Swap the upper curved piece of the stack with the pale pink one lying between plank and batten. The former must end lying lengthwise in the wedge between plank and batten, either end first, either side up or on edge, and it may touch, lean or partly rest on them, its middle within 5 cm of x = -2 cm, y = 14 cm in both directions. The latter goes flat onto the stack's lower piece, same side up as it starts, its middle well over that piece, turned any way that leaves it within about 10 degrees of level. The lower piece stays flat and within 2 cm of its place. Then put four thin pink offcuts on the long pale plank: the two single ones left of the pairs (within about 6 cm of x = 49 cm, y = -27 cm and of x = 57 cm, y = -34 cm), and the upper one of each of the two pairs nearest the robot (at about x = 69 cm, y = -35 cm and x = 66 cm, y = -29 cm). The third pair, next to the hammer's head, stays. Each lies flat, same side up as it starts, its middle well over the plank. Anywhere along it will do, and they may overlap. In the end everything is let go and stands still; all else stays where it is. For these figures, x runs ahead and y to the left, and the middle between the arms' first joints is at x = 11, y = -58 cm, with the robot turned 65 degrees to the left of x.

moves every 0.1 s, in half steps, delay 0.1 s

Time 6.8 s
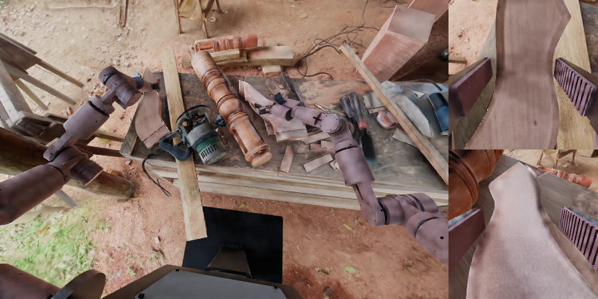C567 R532670377452553570583500556073e591630258 L405659391486575564598501519065e377620292

R502500498500500500509 L505424473539502509490
R498502502498500498508 L506430465539502509490
R497504504 L505436461537502509490
R495506507493498495500 L509438457537502509490
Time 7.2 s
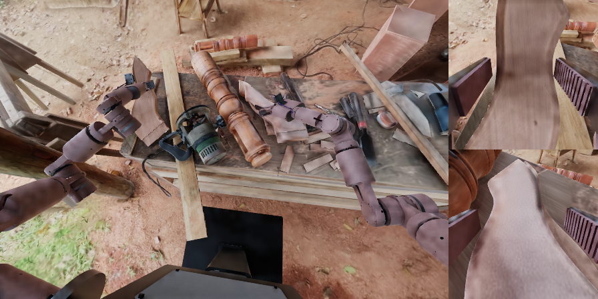C567 R533671378453554569583500556080e591628259 L405645385483555582598501519065e372628284

R493510509489498493500 L510440452539502509490
R488508516489500491500 L511442456535506506490
R486514516487500490500 L513440462531508504490
R486510514489498489500 L515428478526516501490
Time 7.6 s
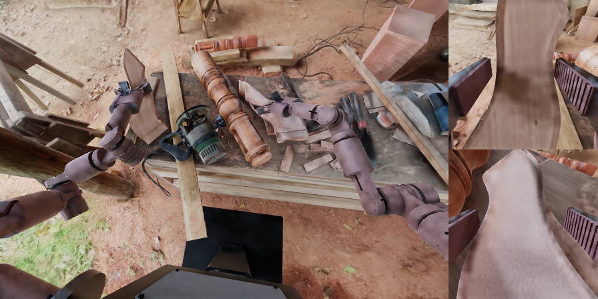C567 R530675380456564563583500556080e587621265 L408631376484530594599500517065e366633277

R488508514489500491500 L517420494520524500490
R491504509493500495500 L517408510514532498490
R493500505496498497500 L521402520509538495490
R498498502498500498492 L515406520507534495490
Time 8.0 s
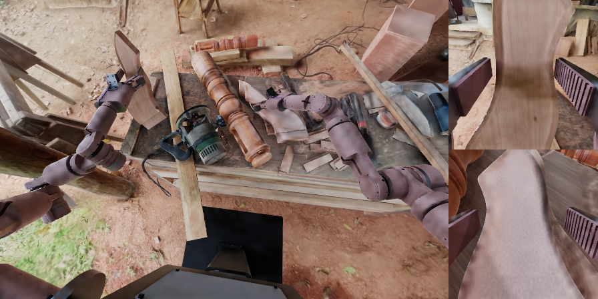C567 R529677382459570559582500557080e583611271 L413613378508520598600494493065e355627276

R500490500500500500492 L510418519507528495490
R502494500500498500483 L508442513506518497490
R502496500500500500488 L501462508504512500490
R500498498500500500460 L502482504502506502490
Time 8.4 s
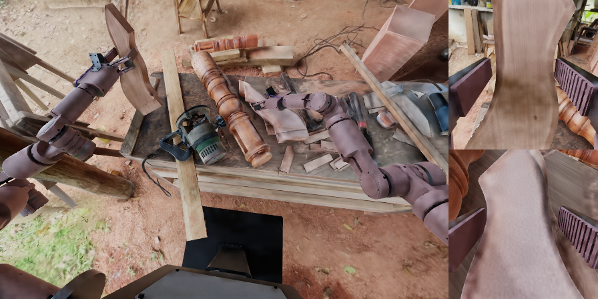C567 R529675382459570559582500557069e583610272 L415601381524517596597492477066e344617276

R500498500502500500460 L498492502
R500500500500500500460 L500498500
hold
hold
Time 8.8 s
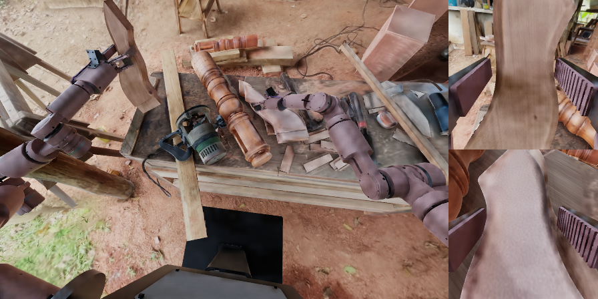C567 R528675382459570559582500557069e583610271 L415600381524517596597492477066e342615277

hold
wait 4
L507486491498506500490
L514472484494512501490
L526442469490524501490
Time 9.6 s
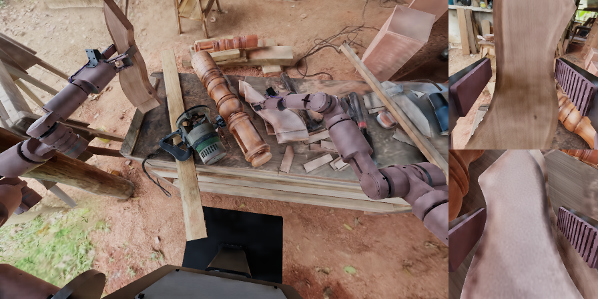C567 R528675382459570559582500557069e583610272 L418596378531520593595491470066e337604277

L537418455486534502490
L545394442482540504490
L548380434481546506490
R500494500502500502490 L543398420482548502490e469356458
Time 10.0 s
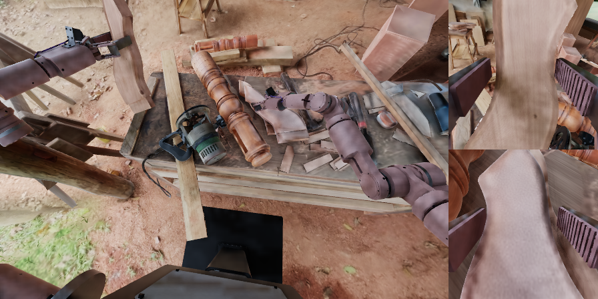C567 R528675382459570559582500557069e583612271 L426581368553532579584489448066e329583276

R500490500504500503490 L545418404482552498490e486422467
R500478498509500509490 L543464376483556492490e496534486
R501466496514498512490 L537498356484560488490e508608497
R501452494520496518490 L524544352484556484490e519656492
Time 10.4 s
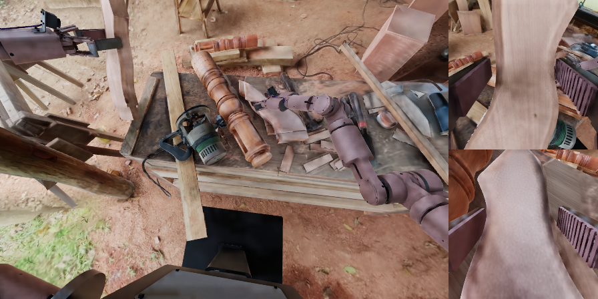C567 R528669381453561564581502558069e587620266 L433577342580539546556479420066e328584271

R501444490523494521490 L512570368488546483490
R495434493525492523490 L506582372486542486490
R492428497525492525490 L506586372484542488490
R490422497526492527490 L507586378489542489490
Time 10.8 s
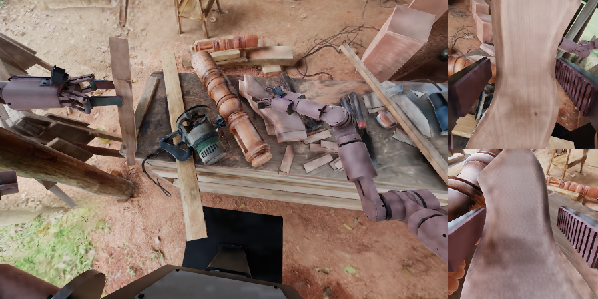C567 R527655379440539570577504564069e591629259 L435595314593534513524468408066e334611265

R490416497526492527490 L510584382489540489490e543594456
R495412493524494527490 L518588397495536493490e547584460
R501410490524494527490 L525588412505532493490
R514414480524494527490 L534592429514526498490
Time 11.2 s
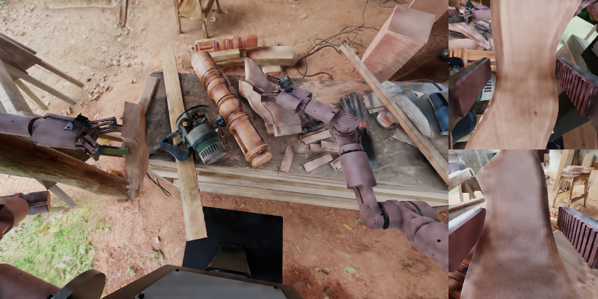C567 R526638378432515571573506568070e591633255 L438611296595529491501468405066e341625257

R525416475524496529490 L542594445518522502490
R538424465524498529490 L544596450523522503490
R547428458522500530490 L544596452525520503490
R551432457522502528490 L545594454523518503490e558550467
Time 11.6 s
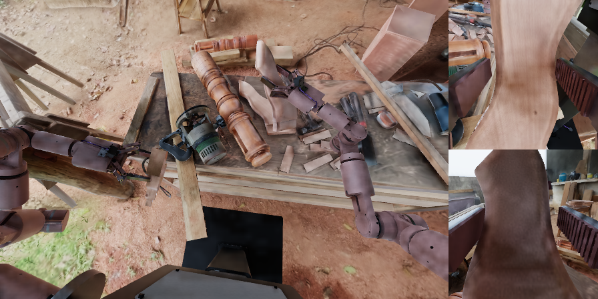C567 R534621370430488570570509571070e589637249 L447632286592534482486486402066e350635250

R549432460521500526490 L545590456523518503490e559546469
R531430472517500520490 L544574466519516506490
R514426486512502513490 L543564473513512508490
R488420499505500507490 L540550485510508513490
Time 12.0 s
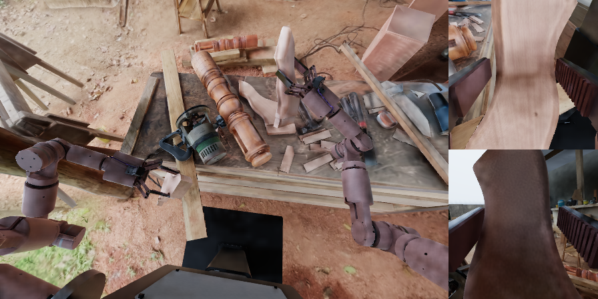C567 R540606364433469568569509572070e586639246 L456649279588542477475499403066e359642247

R471418514503500506490 L537538491506504517490
R455428524501500506490 L535530494507502521490
R443440529495500509490 L536530496507502525490
R432454537492500513490 L537528493508502529490
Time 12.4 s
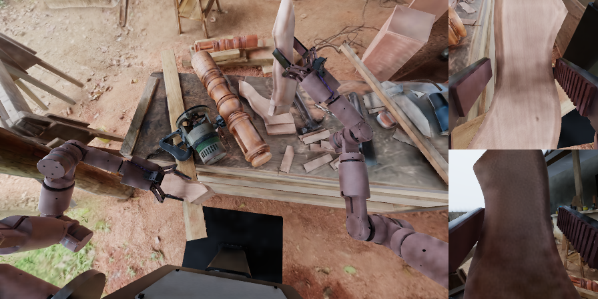C567 R531591371436466569569516571069e578633251 L464658278577560478475498403066e369644254

R425464542492500517490 L539528491508502535490
R419470542490500519490 L537530489509502537490
R417472543488500520490 L537532489509504537490
R426472537490500517490 L533534490509504537490
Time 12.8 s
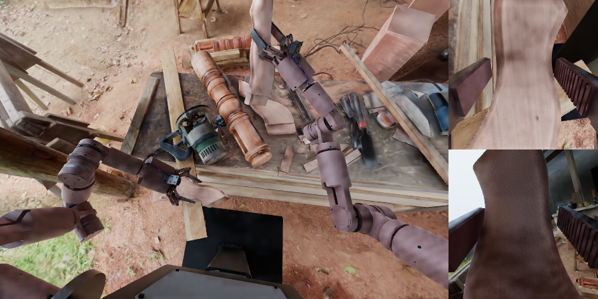C567 R514586380441464572566529569070e567623256 L471666276556581482475496403066e384643267

R433476532492498515490 L529536492509502539490
R454480522493498511490 L526536495509502537490
R471486514495500509490 L524534495508502535490
R489494507 L520532496508502531490
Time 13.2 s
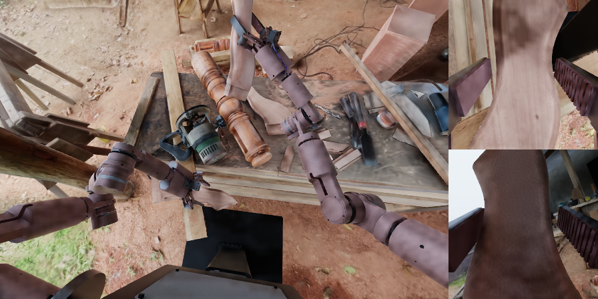C567 R506583384443463574564537568070e560615259 L476674275532594487476494403066e401639274

R496498500 L516528496507502527490
L510522497504502520490e553492491
L506516497502502514490e542498485
L506510497501500510490
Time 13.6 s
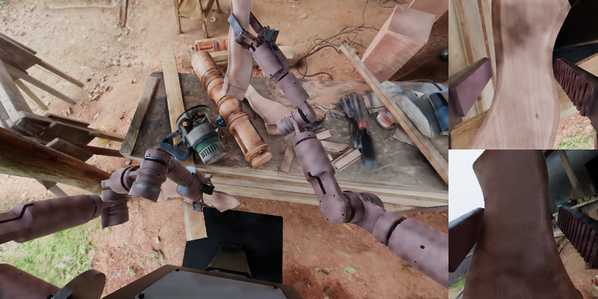C567 R506583384444463574564537567070e559614259 L477678275519598489475494403066e411636275

L504506498501500506490
hold
hold
hold
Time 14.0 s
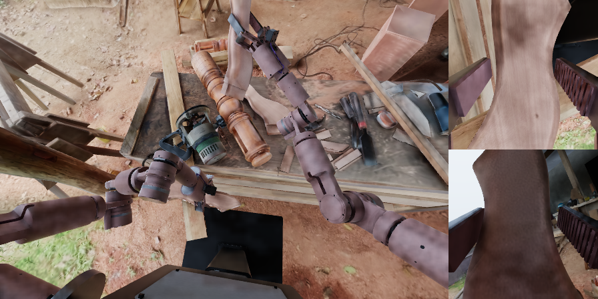C567 R506583384444463574564537567070e559614259 L478679275516598490476494403066e414636274

hold
L500500500500500500516
L500500500500500500516
L500502500500500500515
L500500500500500500506
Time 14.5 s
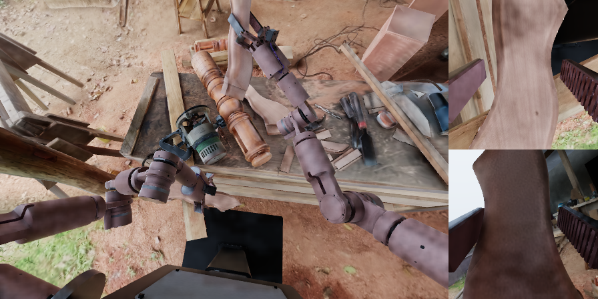C567 R506583384444463574564537567070e559614259 L478679275516598490476494403080e414636274

hold
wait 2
L500494500
L500488500
L500474502
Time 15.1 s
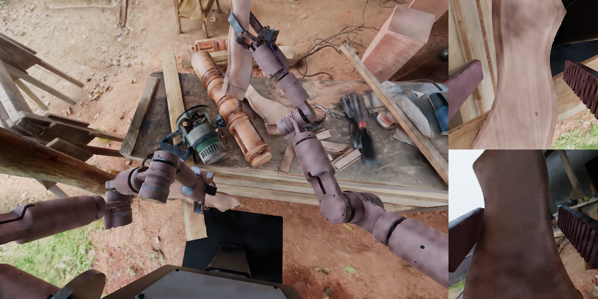C567 R506583384444463574564537567070e559614259 L478677274516598490476494403080e415635275

L502460502
L511446511501492496500e530486500
L516438518503486492500e529484503
L528438531504476485500
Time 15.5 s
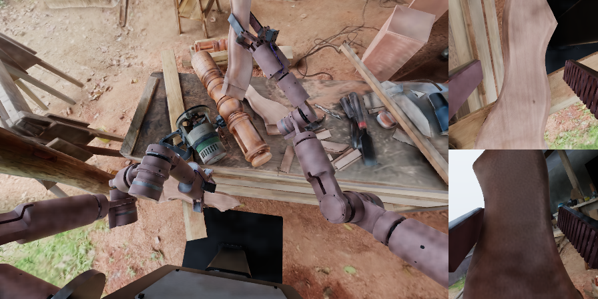C567 R506583384444463574564537567070e559614259 L480667277520598492481495402080e419632276

L536438544508470481500
L545442555509460475500
L552448564508454471500
L552454566508452471500e494500503
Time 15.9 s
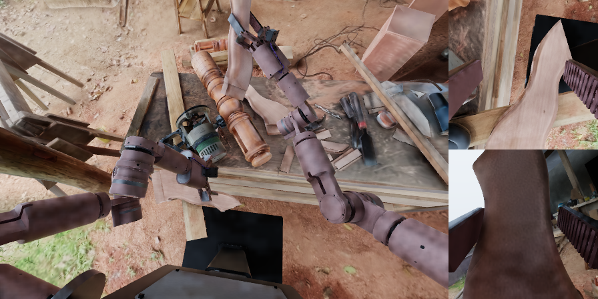C567 R506583384444463574564537567070e559614259 L489655288537593506510502401080e422630276

L553454568508450471500e498502500
L547452571510454469500
L543450571512456466500
L528446579514460464496
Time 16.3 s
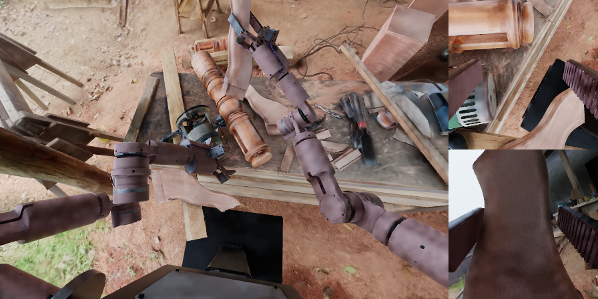C567 R506583384444463574564537567070e559614259 L500642306554578532550502413080e420632275

L516440583516466464500
L497436591519470461493
L488432596521474457495
L476432600523478457493
